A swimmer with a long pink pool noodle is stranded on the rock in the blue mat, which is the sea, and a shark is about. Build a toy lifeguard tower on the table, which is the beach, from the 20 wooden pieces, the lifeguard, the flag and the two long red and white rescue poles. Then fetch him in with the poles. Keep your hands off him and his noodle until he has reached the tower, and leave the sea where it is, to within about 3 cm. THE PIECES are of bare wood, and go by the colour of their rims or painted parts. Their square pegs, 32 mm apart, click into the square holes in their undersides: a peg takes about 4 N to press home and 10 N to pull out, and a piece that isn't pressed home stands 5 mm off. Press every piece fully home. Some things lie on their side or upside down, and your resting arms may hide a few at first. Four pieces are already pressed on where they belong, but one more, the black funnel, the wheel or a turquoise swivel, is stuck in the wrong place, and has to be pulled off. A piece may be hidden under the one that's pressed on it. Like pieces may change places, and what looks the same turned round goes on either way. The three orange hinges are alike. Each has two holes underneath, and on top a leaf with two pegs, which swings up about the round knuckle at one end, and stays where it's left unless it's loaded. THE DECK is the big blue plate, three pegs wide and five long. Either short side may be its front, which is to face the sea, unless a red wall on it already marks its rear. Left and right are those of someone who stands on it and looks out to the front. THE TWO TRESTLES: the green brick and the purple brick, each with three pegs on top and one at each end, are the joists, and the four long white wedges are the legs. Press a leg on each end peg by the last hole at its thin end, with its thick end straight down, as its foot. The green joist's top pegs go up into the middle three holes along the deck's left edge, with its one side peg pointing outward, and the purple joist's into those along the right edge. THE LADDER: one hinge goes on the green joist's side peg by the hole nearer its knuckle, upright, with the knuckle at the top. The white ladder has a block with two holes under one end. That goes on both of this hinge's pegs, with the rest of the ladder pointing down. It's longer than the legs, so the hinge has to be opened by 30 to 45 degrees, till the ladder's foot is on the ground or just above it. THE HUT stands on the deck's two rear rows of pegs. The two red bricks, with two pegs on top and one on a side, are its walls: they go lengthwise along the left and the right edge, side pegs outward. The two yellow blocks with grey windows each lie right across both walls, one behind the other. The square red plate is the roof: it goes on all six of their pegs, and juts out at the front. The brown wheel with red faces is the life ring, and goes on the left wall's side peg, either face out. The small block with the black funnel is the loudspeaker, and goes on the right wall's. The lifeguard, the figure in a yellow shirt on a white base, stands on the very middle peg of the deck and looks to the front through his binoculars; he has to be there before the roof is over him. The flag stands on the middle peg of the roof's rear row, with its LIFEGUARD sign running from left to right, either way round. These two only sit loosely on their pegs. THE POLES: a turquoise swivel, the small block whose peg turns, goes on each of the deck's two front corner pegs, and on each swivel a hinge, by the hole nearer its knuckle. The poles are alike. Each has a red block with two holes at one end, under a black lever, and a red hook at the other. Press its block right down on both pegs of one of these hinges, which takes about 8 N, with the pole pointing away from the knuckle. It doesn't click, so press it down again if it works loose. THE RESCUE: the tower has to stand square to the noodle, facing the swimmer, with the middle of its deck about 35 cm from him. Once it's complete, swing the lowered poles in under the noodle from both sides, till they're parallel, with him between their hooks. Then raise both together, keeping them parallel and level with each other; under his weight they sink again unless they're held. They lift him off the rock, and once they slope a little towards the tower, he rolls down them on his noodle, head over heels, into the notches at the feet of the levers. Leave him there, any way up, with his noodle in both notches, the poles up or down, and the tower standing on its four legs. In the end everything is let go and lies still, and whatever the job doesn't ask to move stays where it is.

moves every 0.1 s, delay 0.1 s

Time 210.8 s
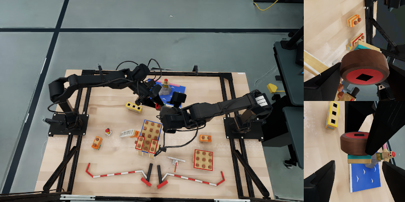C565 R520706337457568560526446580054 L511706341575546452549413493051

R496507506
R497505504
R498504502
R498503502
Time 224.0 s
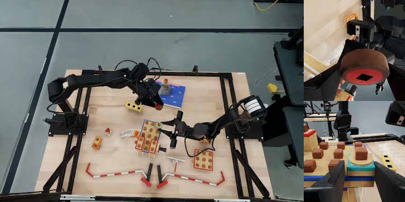C565 R512724319404507526526500597031 L510704341575545451548412493051

R503510501501500497490
R502510500501500497490
R501504500500500498490
R500499500500500500490
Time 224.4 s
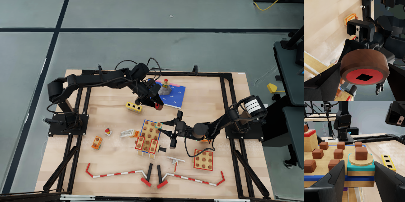C565 R512724319404507526526500597031 L510704341575545451548412493051

R500498500500500501490
R499496500
R500498500
hold
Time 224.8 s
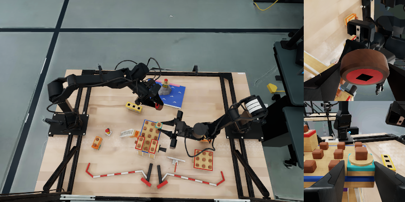C565 R512723319404507525526500597031 L510704341575545451548412493051

hold
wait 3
R500501500500500501514
R500501500500500501505
hold
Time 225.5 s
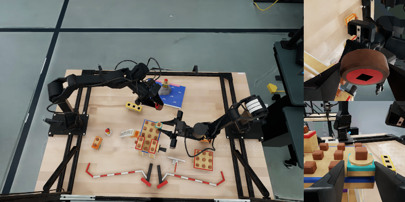C565 R512724319404507526526500597038 L510704341575545451548412493051

hold
hold
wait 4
R500497500
R500495500
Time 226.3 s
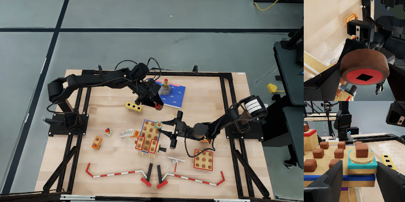C565 R512724319404507525525500597035 L510704341575545451548412493051

R500496500
R499497500
R499498500500500500465
R500499499500500500465
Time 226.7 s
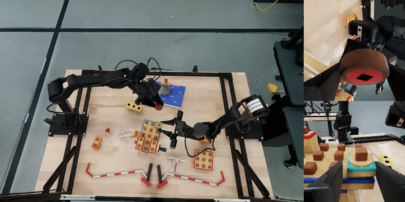C565 R512723319404507525525499597033 L510704341575545451548412493051

R500500500500500500470
R500499500499500500471
R500500500500500500471
hold
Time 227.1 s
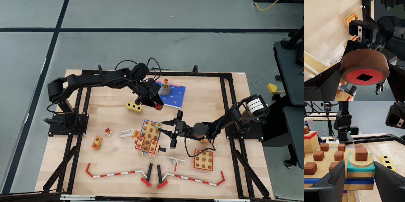C565 R512722319404507525525499597031 L510704341575545451548412493051

hold
hold
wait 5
R500503500498500497490
R499507500497500494490
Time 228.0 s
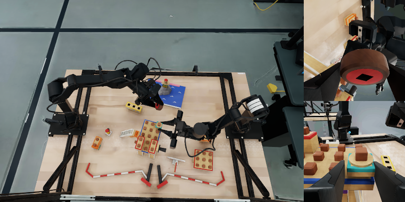C565 R512722319404508525525499597031 L510704341575545451547412493051

R500508500498500495490
R501509501500500497490
R502510501501500497490
R503512501501500496490
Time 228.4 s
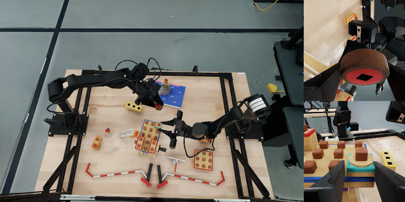C565 R512723319404512526526501597031 L510704341575545451547412493051

R503514501501500495490
R503515501502500495490
R503512501502499498490
R503511501502500501490
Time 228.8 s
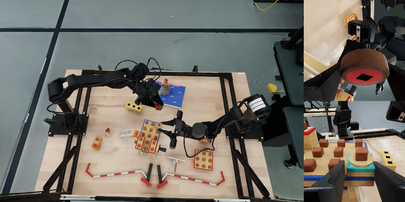C565 R512724319404512525526501597031 L510704341575545451547412493051

R503510501
R502509500
R502510500500500492490
R502509500499500489490
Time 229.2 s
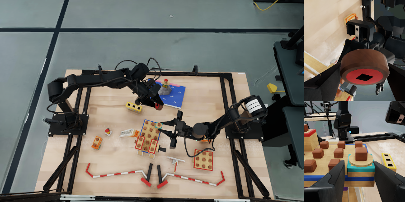C565 R512724319404509525526501597031 L510704341575545451547412493051

R502510501500500491490
R502510501500499495490
R502509500503499498490
R502509501506500499490
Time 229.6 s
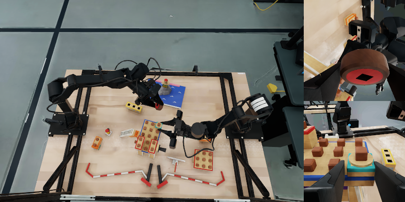C565 R512724319404515525526501597031 L510704341575545451547412493051

R502508501501500500490
R503509501495500500490
R503510501497500498490
R502510500502500496490
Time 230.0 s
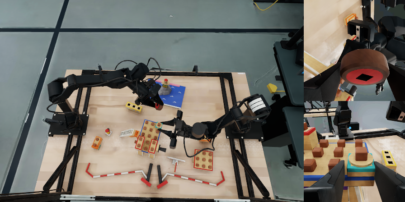C565 R512724319404512525526502597031 L510704341575545451547412493051

R501504500503500498490
R500499500501500500490
R499497500500500501490
R498494500500500501490
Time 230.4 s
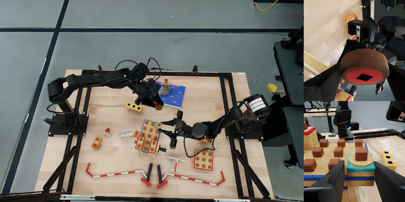C565 R512724319404512525526501597031 L510704341575545451547412493051

R499497500
hold
hold
hold
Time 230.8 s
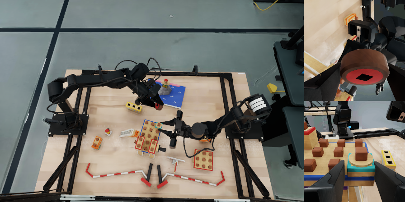C565 R512724319404513525526501597031 L510704341575545451547412493051

R500500500500500500514 L500496496504501499490
R500500499500500500509 L501493491508502498490
R505497499500500500508 L500491488511503498490
R510495497 L500491489511503497490
R512495497 L499492490510503497490
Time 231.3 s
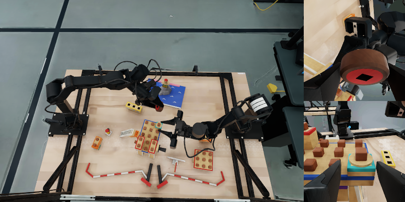C565 R513723319404513525526500597040 L510701338575548454545412482051

R512494496 L499495491509503498490
R513493497 L499496492508502498490
R513493496 L499498493507502498490
R513493495 L499497493507502498490
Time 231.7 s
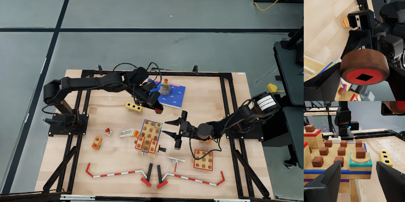C565 R518720317404513525525500597040 L510699334574551457541414470051

R513494496 L499497493507502498490
R509496498 L499498496505501499490
R503496494499500498500 L499499496504501499490
R499493490498499497500 L498499496504502499490
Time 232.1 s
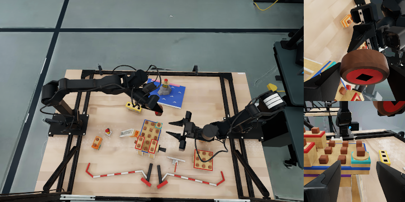C565 R522718316404513525525500597040 L509698331575552459538416462051

R499491488498499496500 L498499495505502499490
R499491488498499496500 L498499494505502499490
R499491488498500496500 L499499495505502499490
R499492487498500497500 L499499496506501499490
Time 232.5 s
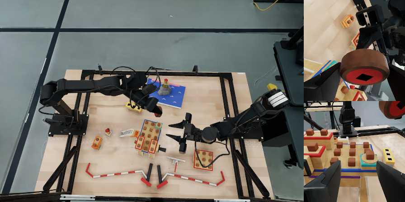C565 R522715311405519524524501597040 L509697329574554460536418455051

R499491488498500497500 L499499495506501499490
R499494493 L499499497503501499490
R498495492498500497500 L499499497503501499490
R498494490498500496500 L498500497504501499490
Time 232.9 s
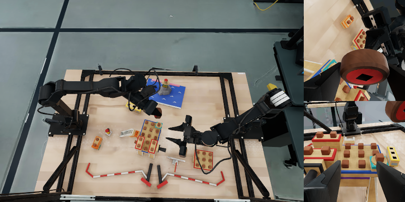C565 R521712307406524523524501597040 L508697327574555462533420449051

R497493488498500495500 L498500495505502499490
R497493488499500495500 L498501495505502499490
R497492488498500495500 L498499495505502498490
R498493487498500495500 L498500496506502498490
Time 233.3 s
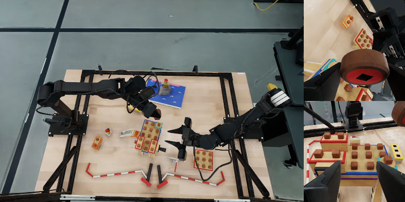C565 R520710302407530522524502597040 L508697326574556464531423444051

R497493487498500495500 L498500496505502499490
R499497487499500494500 L498499495506502499490
R500501486499500494500 L497500494506502499490
R502503485499500494500 L497500494506502498490
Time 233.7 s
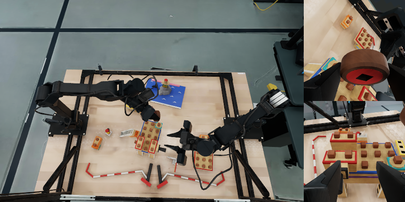C565 R519708297410538522524502597040 L507696323574557466527427437051

R501502485499501494500 L497500495506502498490
R501501486499501493500 L497500495507502498490
R501502488499501494500 L497500495506502499490
R496505493499501496530 L497501496506502499490
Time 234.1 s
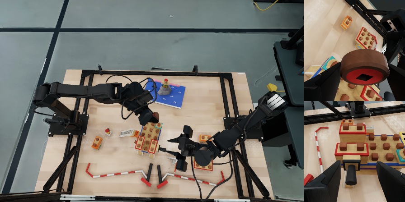C565 R520709291414546522525501597040 L505696321575558468523433430051

R491508497500500498530 L497500496506502498490
R488509499500500498519 L497501495507502498490
R488509499 L497500494507502498490
R488509499500501498500 L497501495507502498490
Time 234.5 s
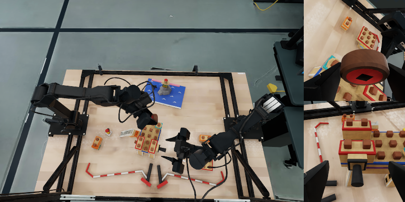C565 R517712290416549522525500597069 L504696319575559471519438424051

R492506499 L498500496505501499490
R497502499 L495501494509503498490
L492501491513504497490
L494501492511504497490
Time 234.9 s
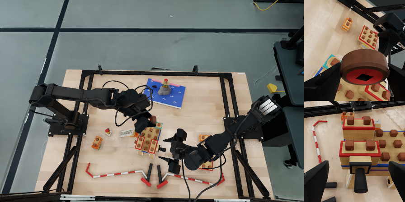C565 R514714289417550523526499597069 L502696316576560475514447417051

L494501493511504497490
L492502492514504496490
L493502493512504497490
L493502494512503497490
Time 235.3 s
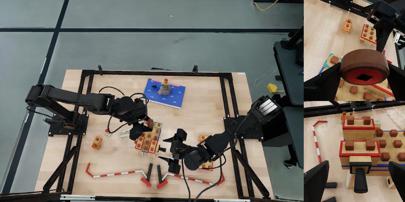C565 R514714289417550523526499597069 L500697313577560480506462408051

L491502492513504497490
L492503493511504498490
L492502494511504497490
L490503493514504496490
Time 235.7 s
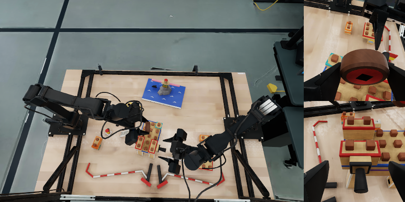C565 R514714289417550523526499597069 L496698310579560485499477403051

L492502495512503497490
L492502496512503498490
L490502495514504497490
L492502495511503497490
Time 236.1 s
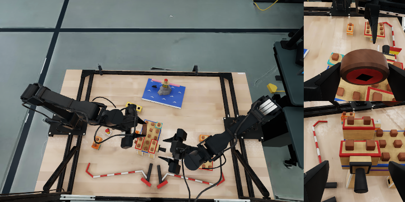C565 R514714289417550523526499597069 L492699307581558492492497400051

L492503496511503497490
L489503495514503497490
L491504496512503498490
L491503497512503497490
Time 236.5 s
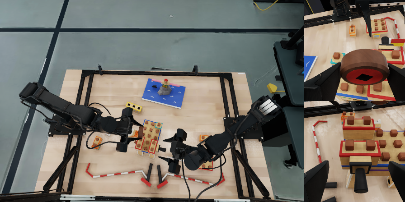C565 R514714289417550523526499597069 L489700305583556497488513402051

L489504497513504497490
L491503496512503497490
L491503497512502497490
L489504497513503497490
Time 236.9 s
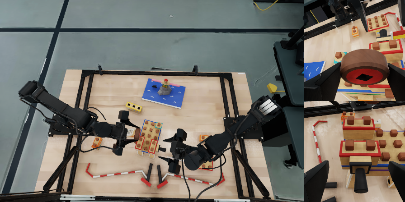C565 R514714289417550523526499597069 L485701303585552501484529406051

L490503498512503497490
L490504499512502497490
L488505498513502497490
L489506498512502498490
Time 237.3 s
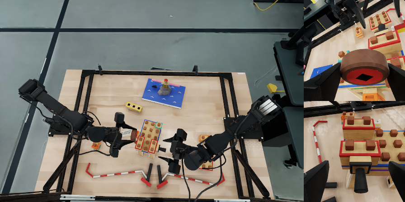C565 R514714289417550523526499597069 L481702302588548506482545413051

L490507498512502498490
L489507499512502497490
L489508499512502497490
L490509500511501498490
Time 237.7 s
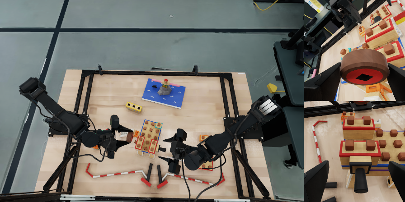C565 R514714289417550523526499597069 L476705301590543511480560423051

L490511500510501498490
L490512500510501498490
L491511500510501498490
L493512501509501499490
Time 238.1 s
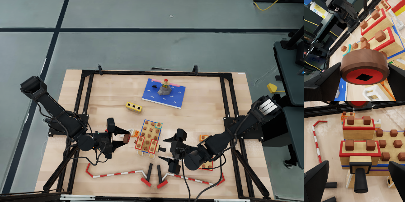C565 R514714289417550523526499597069 L472709301591538514481571433051

L494513502508501499490
L495513502506500499490
L496513502506500499490
L496512501506500499490
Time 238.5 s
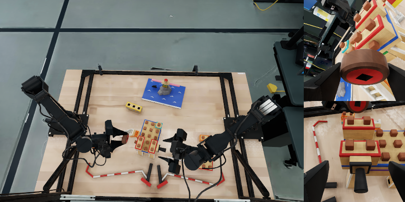C565 R514714289417550523526499597069 L470714301592535517482578440051

L496511501505500499490
L497509501504500499490
L501506500
L505503499502500500490
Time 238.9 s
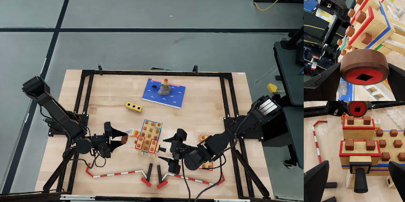C565 R514714289417550523526499597069 L469718302593532519483582445051

L506502499
L506501499
L506501499501500500490
L505501499
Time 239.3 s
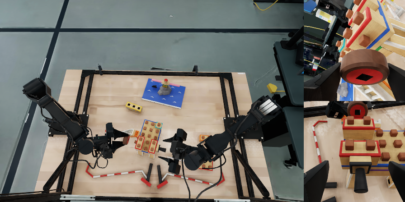C565 R514714289417550523526499597069 L471719301593532519483583447051

L504501498
L505502499501500500490
L505502499
L505501499
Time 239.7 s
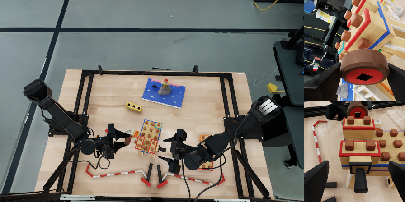C565 R514714289417550523526499597069 L473720301593531520483584448051

L504501499
L505501499501500499490
L505501499
L505502499
